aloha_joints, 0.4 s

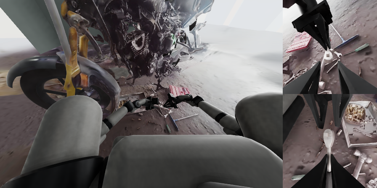R joints -10 46 -21 -90 8 -13 -77, 463 -140 197, -11 81 -58, 99 14 1, 7. L joints -5 32 -36 -108 -17 -5 -48, 452 -73 223, 12 -86 -49, -91 10 -41, 33. Torso joints 16. Base. Camera 67 59 750, 70 0 -71, 0 -100 0
[-0.080, 0.564, -0.623, -1.887, -0.299, -0.088, -0.835, 0.37, -0.175, 0.803, -0.365, -1.569, 0.142, -0.227, -1.350, 0.07, 0.016, 0.000, 0.000, 0.000]

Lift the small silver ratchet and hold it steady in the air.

[-0.083, 0.535, -0.631, -1.860, -0.318, -0.091, -0.831, 0.38, -0.175, 0.803, -0.365, -1.569, 0.142, -0.227, -1.350, 0.00, 0.016, 0.000, 0.000, 0.000]
